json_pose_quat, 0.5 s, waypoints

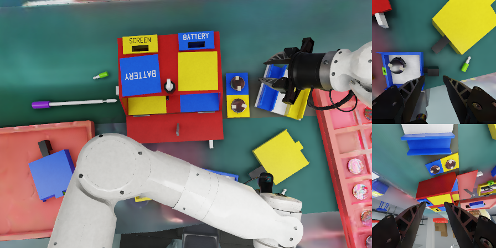R 494 -151 193, 23 62 -75, -94 34 0, 41. L 167 -133 74, 0 0 -100, -18 -98 0, 41. Camera 301 -1 868, 9 5 -99, 0 -100 -5
{"right": {"position": [0.494, -0.151, 0.193], "rotation": [0.289, -0.539, 0.766, 0.201], "gripper": 0.041}, "left": {"position": [0.167, -0.133, 0.074], "rotation": [0.001, 0.996, -0.088, 0.001], "gripper": 0.041}}

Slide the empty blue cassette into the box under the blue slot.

{"right": {"gripper": 0.042}, "left": {"position": [0.214, -0.008, 0.071], "rotation": [-0.041, 0.978, -0.201, 0.029], "gripper": 0.040}}
